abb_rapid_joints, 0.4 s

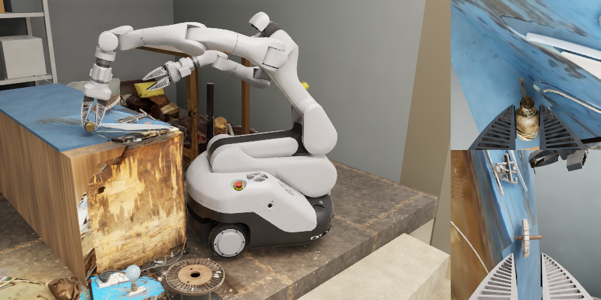R joints -88 -42 39 -152 -31 -9 47, 497 -272 682, 91 25 -34, 33 8 94, 42. L joints -59 6 124 -42 -40 35 -66, 724 129 609, 29 3 -96, -95 -12 -29, 38. Base. Camera 464 1920 1133, -14 -93 -34, -99 15 0
T_ROB_R: MoveAbsJ [-88.0,-41.8,39.0,-152.4,-31.1,-8.8,46.9], vmax, fine, tool0;
T_ROB_R: g_MoveTo 42.0;
T_ROB_L: MoveAbsJ [-58.9,6.3,123.8,-41.8,-39.8,34.9,-66.4], vmax, fine, tool0;
T_ROB_L: g_MoveTo 38.1;
Set_base [0.0,0.0,0.0];

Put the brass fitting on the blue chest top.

T_ROB_R: g_MoveTo 42.8;
T_ROB_L: MoveAbsJ [-58.2,6.1,123.9,-41.9,-39.8,34.7,-65.8], vmax, fine, tool0;
T_ROB_L: g_MoveTo 0.0;
